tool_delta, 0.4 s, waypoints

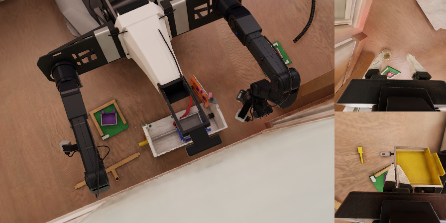R -389 1358 104, -42 78 47, -10 -55 83, 4. L 366 1339 234, 6 100 -6, -86 8 51, 55. Camera 1494, 0 99 15, 100 0 0

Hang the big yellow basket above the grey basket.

R457508470509487470496 L430475553495498483514
